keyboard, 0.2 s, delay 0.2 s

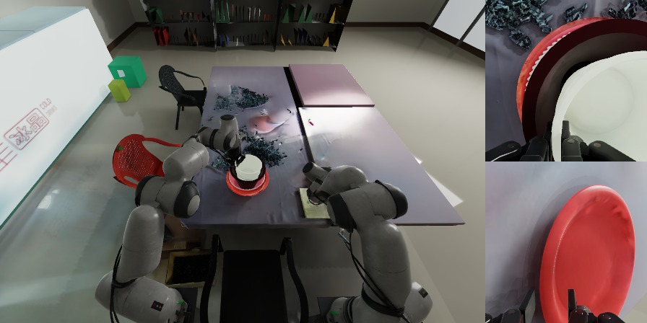R 589 1057 646, 70 71 -3, 71 -70 -3, 36. L -38 926 772, 9 100 -3, 100 -9 1, 11. Camera 1096, 0 76 66, 100 0 0

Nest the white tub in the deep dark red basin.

R> d2 f1 L> f6 x11
